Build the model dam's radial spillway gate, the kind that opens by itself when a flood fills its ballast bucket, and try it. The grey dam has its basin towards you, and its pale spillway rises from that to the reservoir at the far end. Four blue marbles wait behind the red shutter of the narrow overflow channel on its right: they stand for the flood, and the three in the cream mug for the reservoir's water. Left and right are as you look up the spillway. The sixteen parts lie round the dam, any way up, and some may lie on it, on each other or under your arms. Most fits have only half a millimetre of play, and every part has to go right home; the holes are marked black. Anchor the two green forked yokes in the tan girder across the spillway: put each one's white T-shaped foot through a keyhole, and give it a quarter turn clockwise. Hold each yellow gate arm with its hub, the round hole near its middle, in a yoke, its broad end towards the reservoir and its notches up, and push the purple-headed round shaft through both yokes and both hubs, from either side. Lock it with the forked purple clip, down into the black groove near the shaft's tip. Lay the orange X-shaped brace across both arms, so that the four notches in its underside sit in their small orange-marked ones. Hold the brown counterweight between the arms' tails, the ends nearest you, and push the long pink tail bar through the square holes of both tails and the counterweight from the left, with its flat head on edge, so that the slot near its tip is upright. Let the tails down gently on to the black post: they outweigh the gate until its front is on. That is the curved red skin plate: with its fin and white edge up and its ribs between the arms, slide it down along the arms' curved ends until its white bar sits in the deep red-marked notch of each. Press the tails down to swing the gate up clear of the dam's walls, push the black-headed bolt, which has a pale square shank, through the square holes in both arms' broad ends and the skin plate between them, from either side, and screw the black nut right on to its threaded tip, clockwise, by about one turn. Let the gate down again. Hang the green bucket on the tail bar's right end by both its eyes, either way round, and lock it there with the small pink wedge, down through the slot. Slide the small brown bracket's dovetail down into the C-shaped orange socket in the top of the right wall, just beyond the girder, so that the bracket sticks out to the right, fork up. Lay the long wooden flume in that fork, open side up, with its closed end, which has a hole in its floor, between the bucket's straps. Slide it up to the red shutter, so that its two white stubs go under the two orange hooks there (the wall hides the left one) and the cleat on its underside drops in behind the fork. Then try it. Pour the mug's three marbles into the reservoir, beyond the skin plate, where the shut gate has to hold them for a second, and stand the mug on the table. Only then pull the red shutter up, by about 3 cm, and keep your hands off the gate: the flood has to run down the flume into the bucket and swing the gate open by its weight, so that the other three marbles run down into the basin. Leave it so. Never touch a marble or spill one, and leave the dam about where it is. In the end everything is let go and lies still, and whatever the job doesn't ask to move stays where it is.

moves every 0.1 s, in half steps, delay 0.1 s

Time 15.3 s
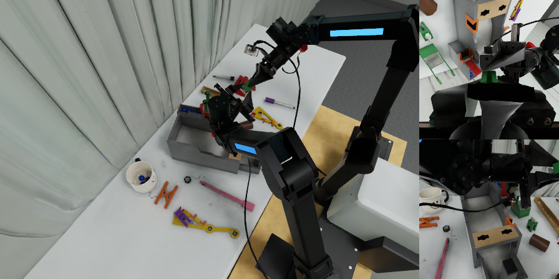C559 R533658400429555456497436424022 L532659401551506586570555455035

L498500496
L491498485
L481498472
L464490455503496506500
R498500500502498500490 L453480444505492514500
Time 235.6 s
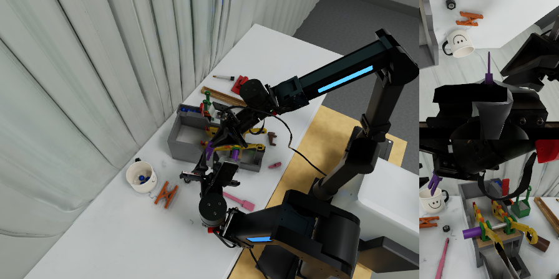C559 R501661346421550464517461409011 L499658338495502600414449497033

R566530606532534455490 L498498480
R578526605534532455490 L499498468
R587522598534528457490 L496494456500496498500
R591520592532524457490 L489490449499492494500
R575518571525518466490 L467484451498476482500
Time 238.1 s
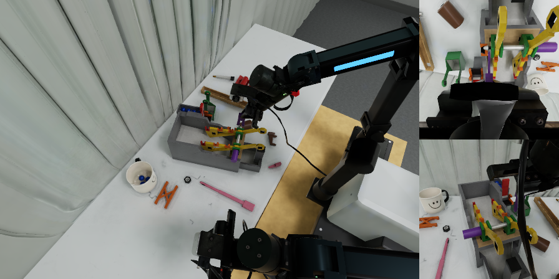C559 R527670378451586512475499403011 L491653272417554514484501401044

L496486500
L496486500
L496486500
L496486500
L498488500
L498492500
L498494502
L498496502
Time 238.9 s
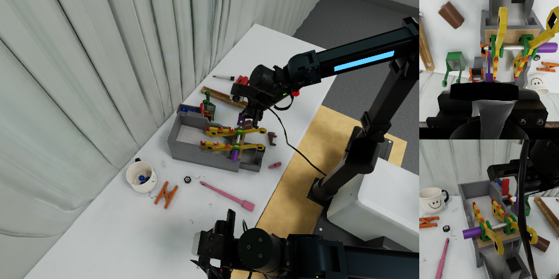C559 R527670378451586512475499403011 L491652272416553514484501401044

L498496500
L498496500
L498496502
L498496502
L498496500
L500496500
L500496502
L498496502
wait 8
R500506500502500498490
R500512500501502494490
R500516498
R497518494
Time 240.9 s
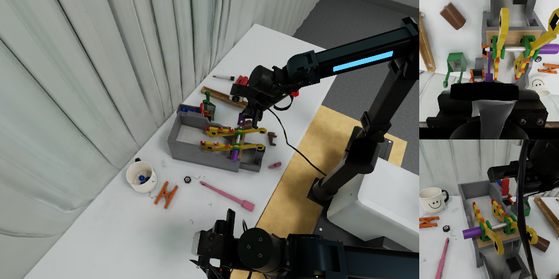C559 R527671378452587513475500403011 L491652272416552514484501401044

R497514494
R497512494
R495510492
R495508494
R498506496
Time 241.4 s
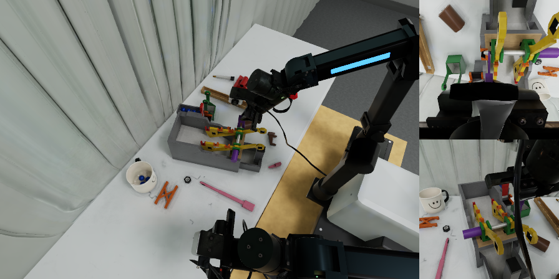C559 R527673377453587513475501403011 L491652272416552514484501401044

R498506498
R498504498
R498504498
R498504498
R498504498
R498506498
R498506498
R498504498
R498504498
R498506498
R498504498
R498504498
R498504498
R498504498
R498506498
R498504498
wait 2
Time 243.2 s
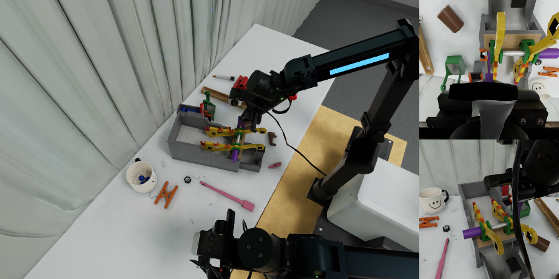C559 R527673377453587513475501403011 L491652272416552514484501401044

R500504498
R500508498
R500514498
R500516500
R498512498
R498512500
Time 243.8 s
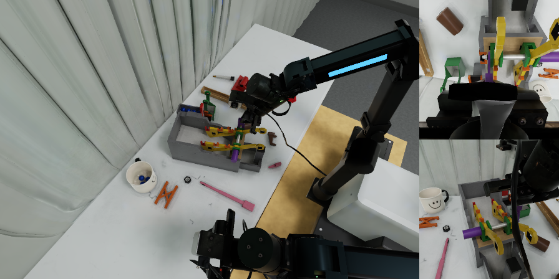C559 R527676377453588513475501403011 L491652272416552514484501401044

R498514500
R500512498
R498512500
R498514500
R500514498
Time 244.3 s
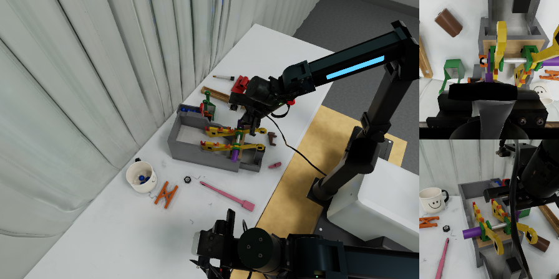C559 R527679377453587513475501403011 L491652272416552514484501401044

R500512500
R498514500
R498514500
R498510498
R498508498
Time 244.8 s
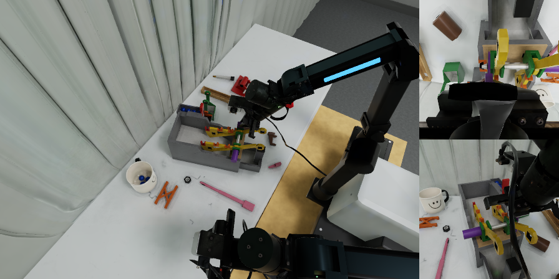C559 R527682377454588513474501403011 L491652272416552514484501401044

R498506500
hold
hold
hold
R500502498498498500514 L495498507496506496500
R500502498500498500510 L489498513489512493500
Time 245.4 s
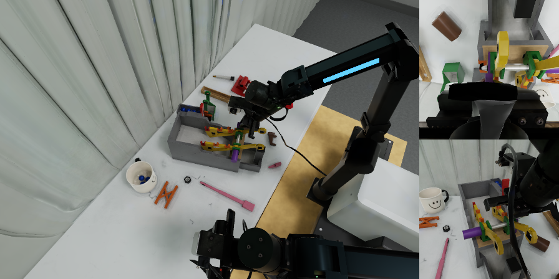C559 R526683377453587513474501403012 L490652272416552514483500401044

R500500500500498500506 L475500530479528486500
L464504543472542476500
R502498500 L453510555469556473500
R504498498 L449520561467564473500
R510484497 L448532565471568472506
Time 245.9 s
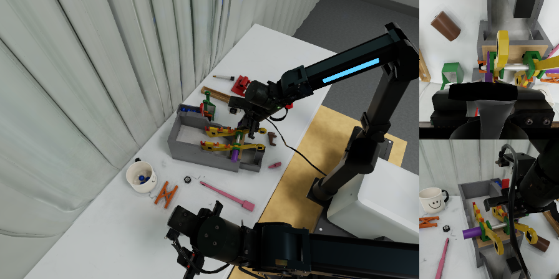C559 R526683377453587513475501403021 L480651280430567525455487411044

R518470496 L448540565476570474506
R531450511500504504500 L450554565482574476505
R543442526501508506500 L452564567486576475500
R558440563501516510505 L456578568494576476500
R568444588501520514505 L460588570500576478500
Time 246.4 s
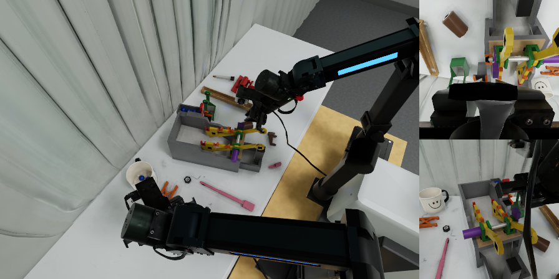C559 R532673380450585515471499404022 L463661295464583542413487452051

R582446601504524518507 L470604567508576479505
R585446597506524522505 L478614566512576481505
R595450592508526523507 L490624563520574482505
R600452587510526525505 L499630560526570482500
R609460576514528525507 L517626553533560483500
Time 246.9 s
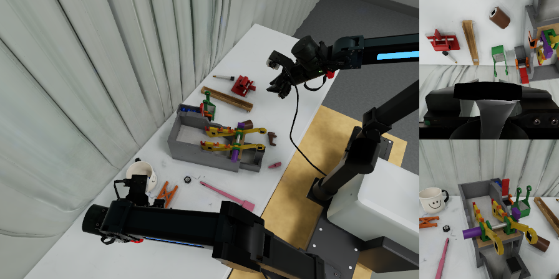C559 R554661405442575531450497414033 L452688311503582557400498508058

R615462568518530524505 L530620543533552485500
R611470554520528522507 L531584531527536487500
R607476546522528522506 L530556521521524490500
R577484529517520514505 L523520514513512491500
R550488516515512509500 L519506506507504491500
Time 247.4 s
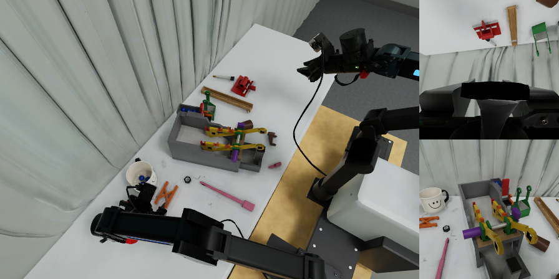C559 R581655420441558556429497430044 L454710318527570566408498539058

R520492504509502505500 L518502502505500489500
R506494499 L518502502505498489500
R498492498 L516502503503498488500
R500492498 L514500501503498490500
R500494500 L516500501503498490500
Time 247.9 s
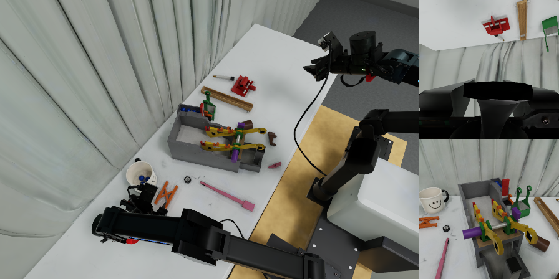C559 R586654421442554561427498432045 L454710319527569567409497541058

R500494498 L518504500503498488500
R500494498 L514500501503498490500
R498494498 L514500501503498490500
R498494498 L514500501503498490500
R500494498 L514500501503498490500
R500494498 L514500501503498490500
R500494498 L514500501503498490500
R500494498 L512502501501498492500
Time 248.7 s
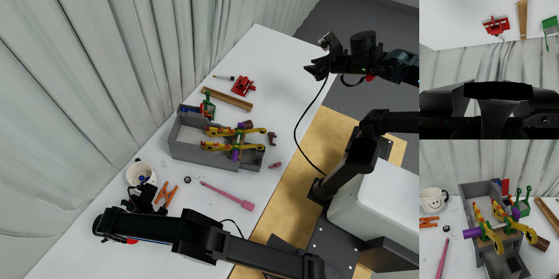C559 R586654421442554561427498432045 L455710319528569567409498541058

R498494498 L508502499
R500494498 L506504499
R500494498 L504502500
R500494498 L504502500
R500494498 L504502500
R500494498 L504502500
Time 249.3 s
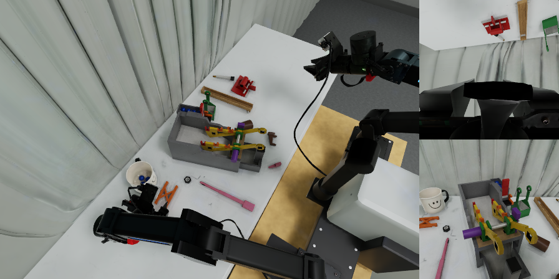C559 R586654421442554561427498432045 L456710319529568568408500540058

hold
hold
hold
hold
hold
